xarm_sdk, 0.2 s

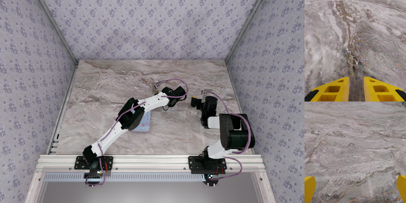R 373 -325 65, 88 -11 -46, -9 -99 6, 93. L 436 -51 25, 72 36 -59, 48 -87 5, 16. Camera -164 -8 945, 50 0 -86, 0 -100 0
right.set_servo_cartesian([372.9, -325.4, 64.6, 172.5, -62.6, 1.4])
right.set_gripper_position(850)
left.set_servo_cartesian([436.5, -50.9, 25.2, 174.8, -53.6, 33.0])
left.set_gripper_position(149)

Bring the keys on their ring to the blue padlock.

right.set_servo_cartesian([372.9, -325.4, 64.7, 172.5, -62.7, 1.4])
left.set_servo_cartesian([443.8, -44.3, 20.5, 175.3, -53.3, 32.9])
left.set_gripper_position(146)
